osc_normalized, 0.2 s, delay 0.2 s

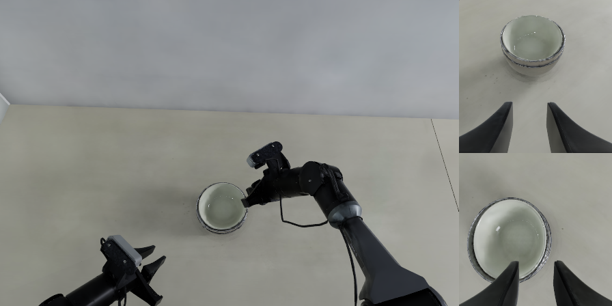R 376 -86 183, 26 49 -83, 61 -75 -25, 28. L 205 131 189, 62 -50 -60, -63 -78 0, 27. Camera 47 -41 931, 49 3 -87, 5 -100 -1

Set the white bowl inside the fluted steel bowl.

[0.000, 0.000, 0.000, 0.000, 0.000, 0.000, 0.43, 0.000, 0.000, 0.000, 0.000, 0.000, 0.000, 0.44]
